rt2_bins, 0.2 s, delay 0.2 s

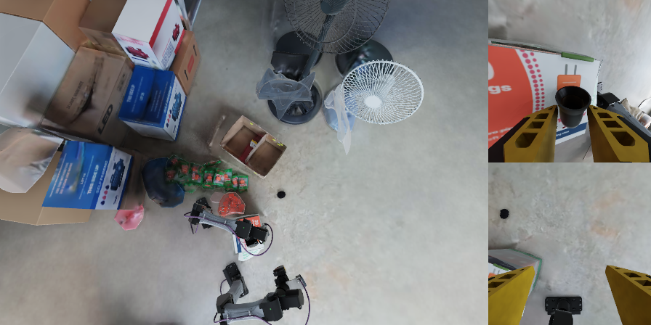R 275 -271 308, 48 0 -88, -1 -100 0, 93. L 197 -36 223, -4 -41 -91, -14 -90 42, 35. Camera 224 114 1452, 11 21 -97, 89 -45 0

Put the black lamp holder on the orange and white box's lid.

0 128 128 128 128 128 128 0 127 128 128 128 128 128 255
